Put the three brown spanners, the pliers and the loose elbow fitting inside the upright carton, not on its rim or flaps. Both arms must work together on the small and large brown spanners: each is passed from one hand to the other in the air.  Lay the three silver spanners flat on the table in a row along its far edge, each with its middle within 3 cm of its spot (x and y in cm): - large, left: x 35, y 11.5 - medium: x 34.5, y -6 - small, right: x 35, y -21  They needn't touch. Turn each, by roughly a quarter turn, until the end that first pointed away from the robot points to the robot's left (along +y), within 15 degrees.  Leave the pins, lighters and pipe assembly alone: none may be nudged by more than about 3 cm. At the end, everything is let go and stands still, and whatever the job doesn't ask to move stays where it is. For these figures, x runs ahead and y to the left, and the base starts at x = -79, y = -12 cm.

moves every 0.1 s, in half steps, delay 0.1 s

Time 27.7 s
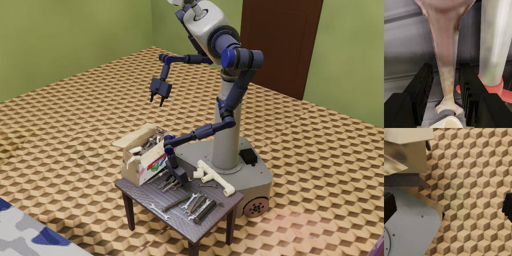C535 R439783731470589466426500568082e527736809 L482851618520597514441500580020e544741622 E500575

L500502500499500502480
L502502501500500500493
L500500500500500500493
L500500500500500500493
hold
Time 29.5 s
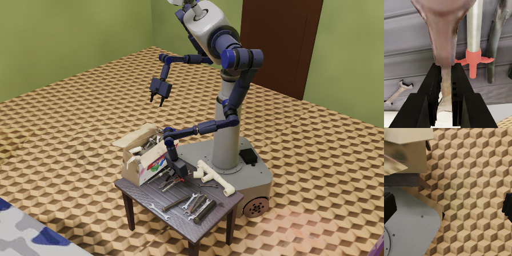C535 R439783731470589466426500568082e527736809 L482838617518597515438500578007e550740624 E500575

hold
hold
L500486500
L500474500
L500442500
L502412501
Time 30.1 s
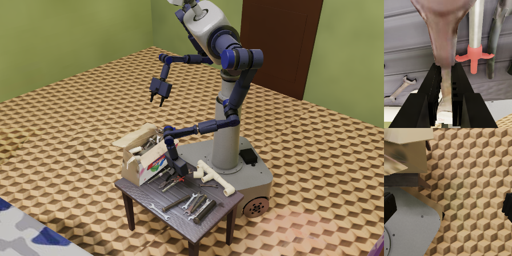C535 R439783731470589466426500568082e527736809 L482833617519597515437500578007e550740625 E500575

L490404507
L479402515
L445400534e454496508
L413400550e422494503
L394406557
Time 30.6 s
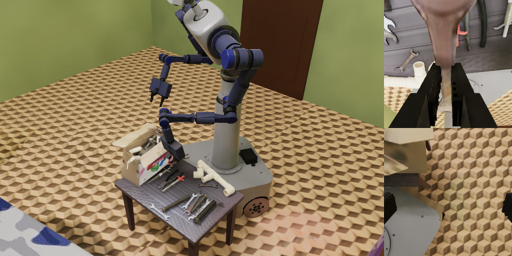C535 R439783731470589466426500567082e527736809 L472804624520597515437501578007e543737630 E500575

L389410562
L387436562
L389466562e397474488
L394492557491492510493e426480483
L401512549482488518493
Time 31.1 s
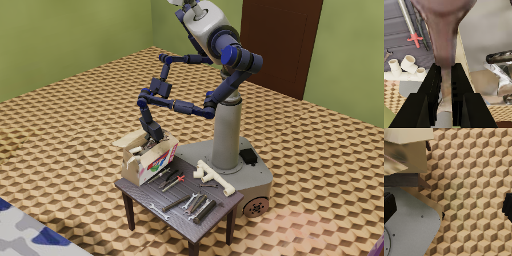C535 R439783731470589466426500568082e527736809 L442791640515598513435500576008e521733632 E500575

L435548532469480529493
L464576519456470539493
L489584509461476535493e552516498
L501582504470482527493e536516483
L505564497482490514493
